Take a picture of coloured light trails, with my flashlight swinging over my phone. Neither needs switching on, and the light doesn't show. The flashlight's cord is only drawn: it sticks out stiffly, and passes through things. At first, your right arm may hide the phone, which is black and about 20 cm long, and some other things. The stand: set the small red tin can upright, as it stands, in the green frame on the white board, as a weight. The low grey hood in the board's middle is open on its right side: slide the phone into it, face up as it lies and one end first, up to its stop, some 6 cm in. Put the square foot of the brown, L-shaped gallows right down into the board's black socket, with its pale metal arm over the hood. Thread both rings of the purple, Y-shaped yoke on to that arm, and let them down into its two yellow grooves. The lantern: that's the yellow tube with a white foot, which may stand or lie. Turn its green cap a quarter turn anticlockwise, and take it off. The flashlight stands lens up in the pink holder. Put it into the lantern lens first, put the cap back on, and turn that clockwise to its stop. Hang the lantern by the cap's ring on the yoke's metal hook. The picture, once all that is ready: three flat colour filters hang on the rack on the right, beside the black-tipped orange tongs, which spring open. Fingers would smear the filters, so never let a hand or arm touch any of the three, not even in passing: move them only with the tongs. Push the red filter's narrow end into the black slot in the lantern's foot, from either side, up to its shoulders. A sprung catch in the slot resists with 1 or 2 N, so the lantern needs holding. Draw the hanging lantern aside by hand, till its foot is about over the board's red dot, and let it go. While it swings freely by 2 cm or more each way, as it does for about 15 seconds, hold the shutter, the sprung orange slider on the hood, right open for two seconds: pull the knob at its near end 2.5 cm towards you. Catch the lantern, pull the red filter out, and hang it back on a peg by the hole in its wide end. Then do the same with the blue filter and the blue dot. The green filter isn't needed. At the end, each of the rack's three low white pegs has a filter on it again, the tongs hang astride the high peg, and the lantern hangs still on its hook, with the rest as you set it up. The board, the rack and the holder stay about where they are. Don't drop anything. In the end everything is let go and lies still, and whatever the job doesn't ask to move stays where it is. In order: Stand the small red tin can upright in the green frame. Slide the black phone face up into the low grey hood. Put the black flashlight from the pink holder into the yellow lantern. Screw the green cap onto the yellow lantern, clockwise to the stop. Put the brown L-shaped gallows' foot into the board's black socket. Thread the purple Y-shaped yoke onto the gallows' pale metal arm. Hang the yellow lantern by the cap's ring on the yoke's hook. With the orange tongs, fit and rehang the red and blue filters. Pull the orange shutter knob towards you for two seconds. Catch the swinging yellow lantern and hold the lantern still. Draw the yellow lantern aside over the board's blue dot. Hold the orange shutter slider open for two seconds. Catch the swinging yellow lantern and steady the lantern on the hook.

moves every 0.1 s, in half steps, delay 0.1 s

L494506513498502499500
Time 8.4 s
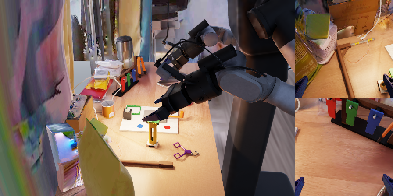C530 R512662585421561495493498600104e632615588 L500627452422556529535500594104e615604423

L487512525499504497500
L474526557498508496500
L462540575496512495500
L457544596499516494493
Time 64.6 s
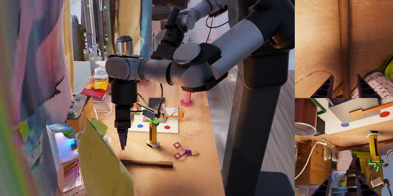C530 R507647542463567436587500450033e581588636 L479674461504595469492469405033e532590449

L508556479
L507550481
L506538487
L504526490
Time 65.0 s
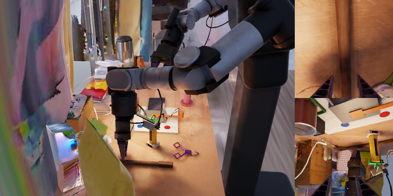C530 R507647542463567436587500450033e581588636 L480683458504595470491470405033e533592451

L501512494500500500467
L502506497500500500467
L502504497498500499481
L501506498500500500484
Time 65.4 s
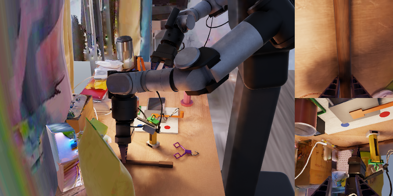C530 R507647542463567436587500450033e581588636 L480686457504595469491470405017e534593451

L501506498500500500484
L501506498500500500484
L501506498
L501506498
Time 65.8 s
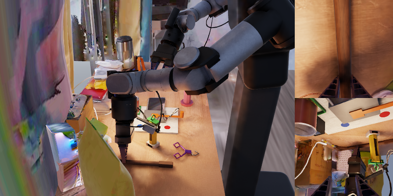C530 R507647542463567436587500450033e581588636 L480686457505595469492470405017e534593452

L501506498
L501506498
L501506498
L501506498
L507496500
L512488503
L520472510
L523462517
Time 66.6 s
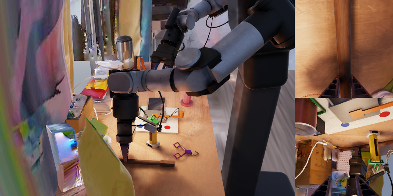C530 R507647542463567436587500450033e581588636 L482684457505595469492469405017e534593449

L518468513
L513478510
L507488504
L503496502
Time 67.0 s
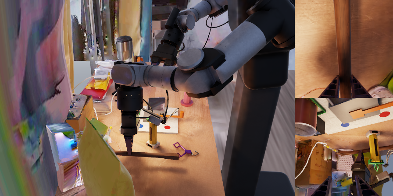C530 R507647542463567436587500450033e581588636 L485678459504595469491469405017e535592445

hold
hold
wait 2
L504480505
L509458508
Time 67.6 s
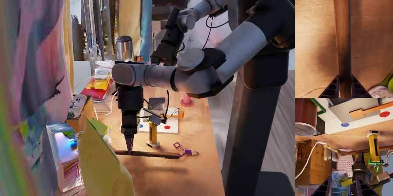C530 R507647542463567436587500450033e581588636 L486677459505595469492469405017e536592443

L498448522513512510490
L486450534523522519490
L482456541529526525490
L479458546532530527490
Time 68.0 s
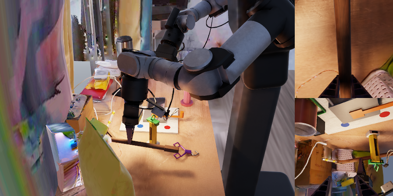C530 R507647542463567436587500450033e581588636 L484668464493598480485479403017e539588434

L477458545532532527490
L477458545532532527490
L477458545534530528490
L477458540534530528490
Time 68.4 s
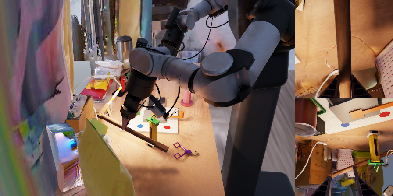C530 R507647542463567436587500450033e581588636 L479659474472596507465497406017e547585422

L477458540532530527490
L477458540532528527490
L477458540534528528490
L478460536532528527490
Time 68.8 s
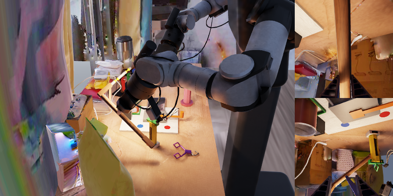C530 R507647542463567436587500450033e581588636 L474650483459582538443510418017e556584414

L474460534532528527490
L472458534532526527490
L477460540534524526490
L485460547534524526490
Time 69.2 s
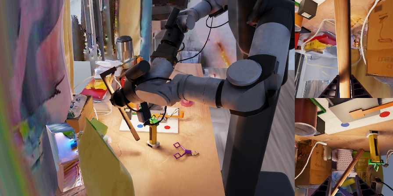C530 R507647542463567436587500450033e581588636 L471642491456564563426514434017e560586413

L494460555532524525490
L501458562530524524490
L514456572528524522490
L518454580529522521490
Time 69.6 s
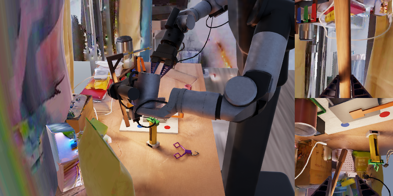C530 R507647542463567436587500450033e581588636 L470633504461539583412511454017e560600422

L526454587529524521490
L529456589528524522490
L521478568523518517490
L513500548515512510490
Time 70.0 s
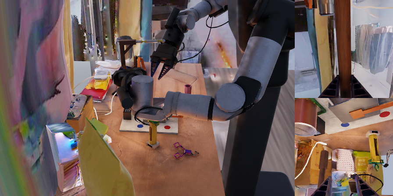C530 R507647542463567436587500450033e581588636 L477623523474512596403502474017e558609436

L503530521507504504490
L500546507
L497542498
L497526501
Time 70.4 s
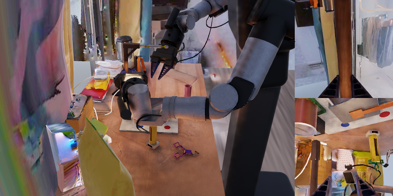C530 R507647542463567436587500450033e581588636 L478629528478507597403500477017e556612444

L497510501
hold
hold
hold
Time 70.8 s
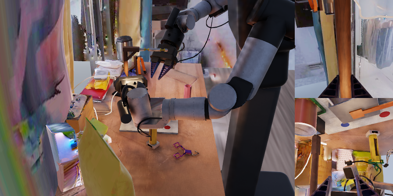C530 R507647542463567436587500450033e581588636 L478631527477507597403500477017e555612445

L499502502
L498506503
L498508503
L499510502
L500508500
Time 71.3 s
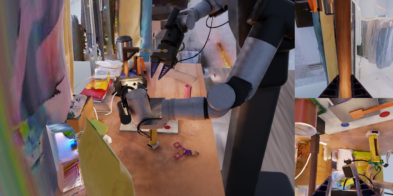C530 R507647542463567436587500450033e581588636 L478633528477507597403500477017e555612446

L500508500
L500508500
L500510500
L500508500
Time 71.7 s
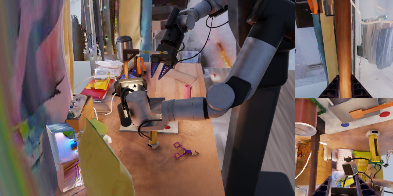C530 R507647542463567436587500450033e581588636 L478634528477507597403500477017e555612447

L500510500
L500510500
L500510500
L500508500
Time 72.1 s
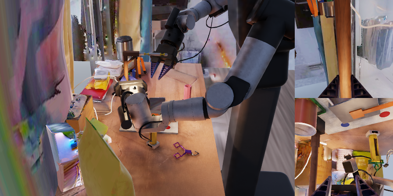C530 R507647542463567436587500450033e581588636 L478636528477507597403500477017e554612448

L500510500
L500510500
L499510502
L499508502
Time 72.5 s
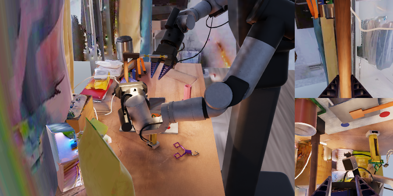C530 R507647542463567436587500450033e581588636 L478638528477507597403500477017e553612449

L500510500
L500510500
L500510500
L500508500
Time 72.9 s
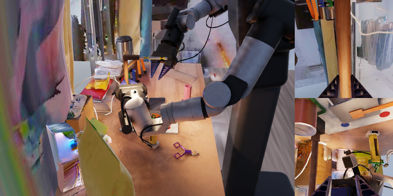C530 R507647542463567436587500450033e581588636 L478640528477507597403500477017e553612450

L500510500
L500510500
L500510500
L500508500
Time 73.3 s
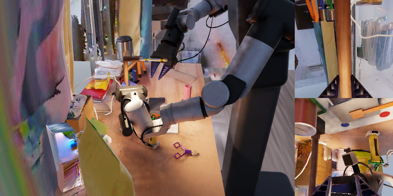C530 R507647542463567436587500450033e581588636 L478642528477507597403500477017e552612451

hold
hold
hold
hold
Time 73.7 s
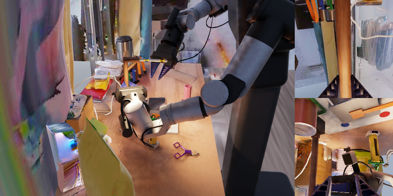C530 R507647542463567436587500450033e581588636 L478642528477507597403500477017e551612452

L500502500500500500516
L500502500500500500516
L500502500500502500513
hold
hold
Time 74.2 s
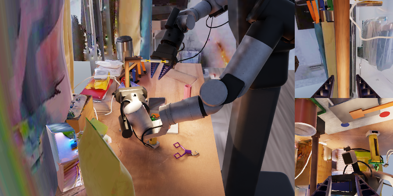C530 R507647542463567436587500450033e581588636 L478643528478507597402500478032e551612452

hold
hold
L504490479
L510484457499500497500
L510464450487510483500
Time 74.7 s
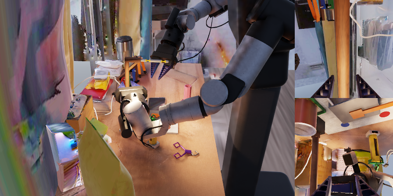C530 R507647542463567436587500450033e581588636 L478642527479506597402500478032e551611452

L512442458478520467500
L508426468473524464500
L515432472469526462500
L519446474466522460500
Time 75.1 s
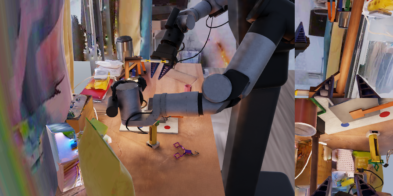C530 R507647542463567436587500450033e581588636 L481631516495525597404524489032e548602438

L523458474463518461500
L533478478461512461500
L536488480458506462500
L548508480454502464500
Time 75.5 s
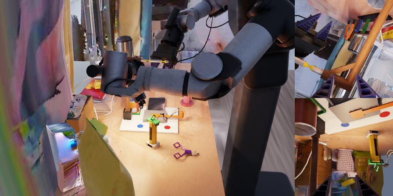C530 R507647542463567436587500450033e581588636 L485623512514545588412547490032e539589434

L552520481453500466500
L563538478452496468500
L564548476451490469500
L566560473450486474500
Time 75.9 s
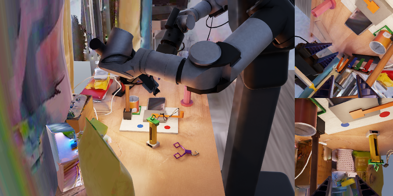C530 R507647542463567436587500450033e581588636 L497629507530569566431563465032e537581431

L566564470451486476500
L565568463452482479500
L564570458452480482500
L564572450455478486500
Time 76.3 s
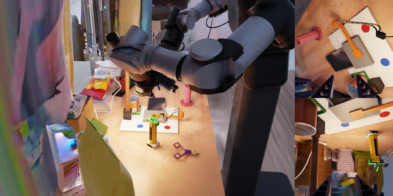C530 R507647542463567436587500450033e581588636 L509641501535582546447557438032e538579428

L562572447454476488500
L559570440455472489500
L555568438458472492500e520518487
L552568429458472495500e524520484
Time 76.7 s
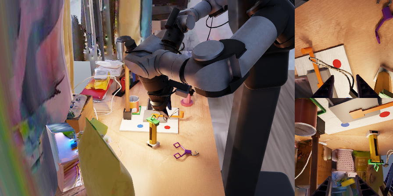C530 R507647542463567436587500450033e581588636 L521657488536591521470532410032e541580425

L551564430461472495500
L540552436467474496500
L533542447473480497500
L522528464481486500500
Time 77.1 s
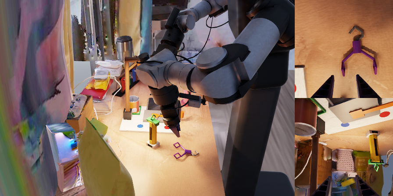C530 R507647542463567436587500450033e581588636 L529668476536593505488510401032e545583423

L518518478488492500500
L509508489494496499500
L505504496
hold
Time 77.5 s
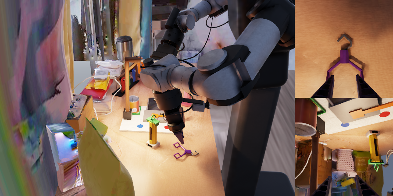C530 R507647542463567436587500450033e581588636 L532673470536593498495500400032e546584422

hold
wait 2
L512528500
L523556500
L532560498
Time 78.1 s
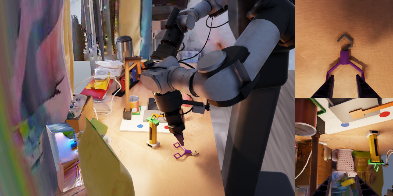C530 R507647542463567436587500450033e581588636 L532675471536593498495500400032e546585423

L524550499
L515534498e520530503
L513524499e520526503
L506512501502500501468
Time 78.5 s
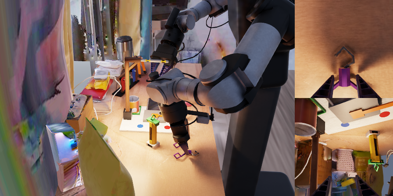C530 R507647542463567436587500450033e581588636 L537685470536593498495499400032e549591424

L502504501502502501468
L500500500500502500482
L500500500500500500486
L500500500500500500486
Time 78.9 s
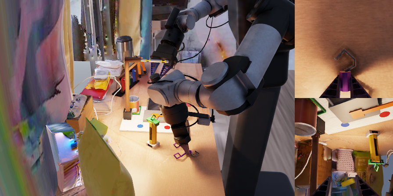C530 R507647542463567436587500450033e581588636 L538687470536593498494500400015e550593424

L500500500500500500486e507508500
Le507508500
hold
hold
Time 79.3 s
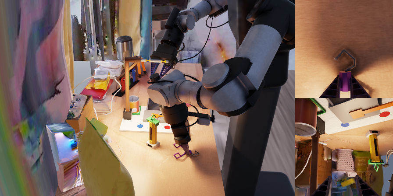C530 R507647542463567436587500450033e581588636 L538687470536593498494500400015e551594424

hold
L500484500
L500466500
L498442503
L497428505503502502490
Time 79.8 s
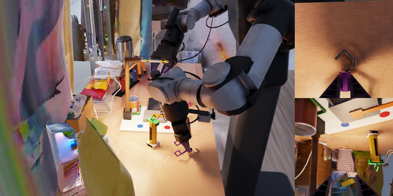C530 R507647542463567436587500450033e581588636 L538683470537593498495500400015e551592423

L494432517513512510490e514480473
L495440530519522519490e524486473
L502448546527530524490
L498454556533538530490
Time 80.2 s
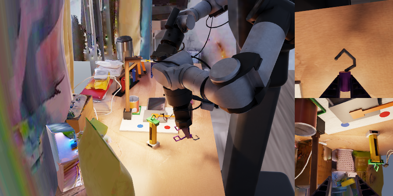C530 R507647542463567436587500450033e581588636 L537669475528596504484509402015e554587417

L500456557535540531490
L500454557536540529490
L500454557536538529490
L500456557535538531490e543484473
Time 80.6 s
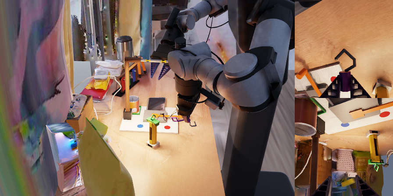C530 R507647542463567436587500450033e581588636 L537661485512597521456524413015e559582411

L501456555535538531490e544486475
L501456555536536529490
L501456555533536530490
L501456555533538530490
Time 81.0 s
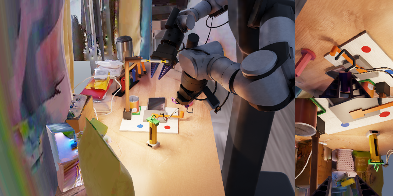C530 R507647542463567436587500450033e581588636 L536650498498588547425529441015e568578406

L500454557534538528490
L497456554534536528490
L496458552535536531490
L496458552535536531490
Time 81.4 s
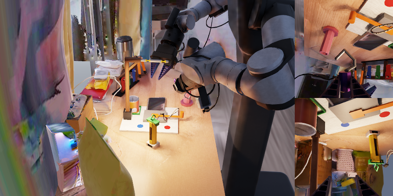C530 R507647542463567436587500450033e581588636 L536640511497573569406521473014e570577404

L495458553534534528490
L492458554534534528490e500564526
L482468541525526520490e494560529
L471478527516516512490
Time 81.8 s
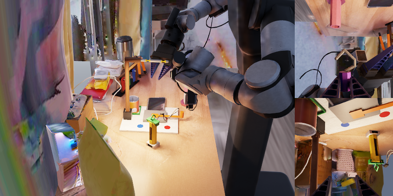C530 R507647542463567436587500450033e581588636 L536632522504554584400503503015e570585407

L468488513507506507490
L474496505
L486500500
L494498501
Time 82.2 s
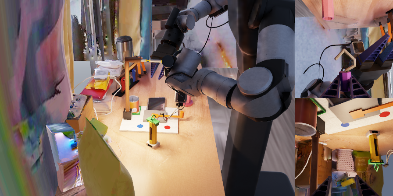C530 R507647542463567436587500450033e581588636 L531630524506550587400499507015e568590411

hold
hold
L497500501497502501490
L494502501
L490502501
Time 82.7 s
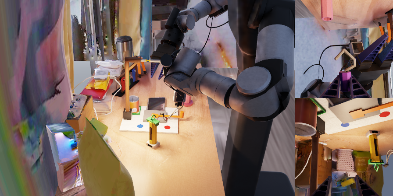C530 R507647542463567436587500450033e581588636 L530630524506550586400498508015e567590411

L490502501
L490500501
L492500502
L492500502
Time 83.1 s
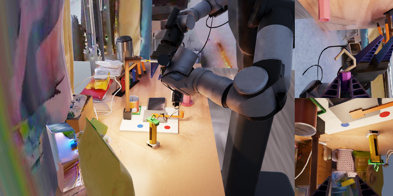C530 R507647542463567436587500450033e581588636 L528630525506551586400498508015e565590412

L492500502
L490500501
L494500501
L494500501
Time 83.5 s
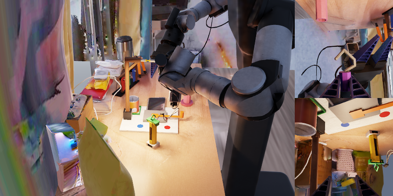C530 R507647542463567436587500450033e581588636 L526630525506551586400498508015e564590413

L492500502
L490500501
L493500500
L493500500
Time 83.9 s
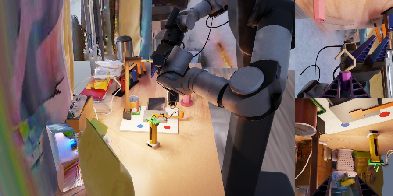C530 R507647542463567436587500450033e581588636 L524630525506551586400498508015e563591414

L492500502
L490500501
L494500501
L493500500
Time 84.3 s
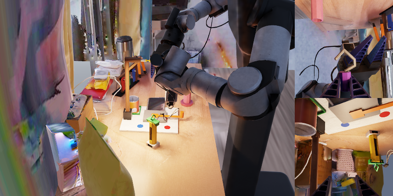C530 R507647542463567436587500450033e581588636 L523630525506551586400498508015e562591414

L492500502
L490500501
L494500501
L493500500
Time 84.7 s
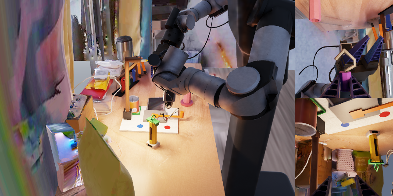C530 R507647542463567436587500450033e581588636 L521630525506551586400498508015e561591415

L492498502
L490498501
L493500500
L492500502
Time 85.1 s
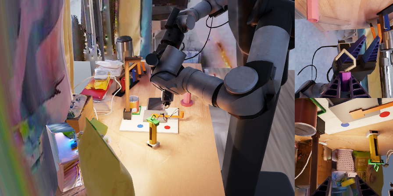C530 R507647542463567436587500450033e581588636 L520630525506551586400498508015e560592416

L492500502
L492500502
L494500501
L493500500
